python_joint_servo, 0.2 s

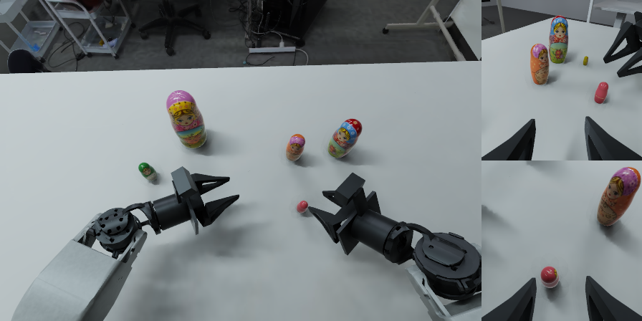R joints 29 -28 7 119 -3 -29 27, 388 -159 79, 59 53 -61, 68 -74 1, 42. L joints -16 22 -17 -104 10 2 44, 415 28 99, 41 -89 -20, -90 -43 6, 43. Camera 254 -10 559, 44 3 -90, -1 -100 -3
right.servo_j([0.499, -0.484, 0.129, 2.071, -0.052, -0.498, 0.475])
right.gripper.move(0.042)
left.servo_j([-0.287, 0.393, -0.292, -1.813, 0.175, 0.036, 0.761])
left.gripper.move(0.043)

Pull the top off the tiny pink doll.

right.servo_j([0.493, -0.493, 0.143, 2.063, -0.048, -0.493, 0.488])
right.gripper.move(0.043)
left.servo_j([-0.190, 0.397, -0.347, -1.729, 0.177, -0.022, 0.863])
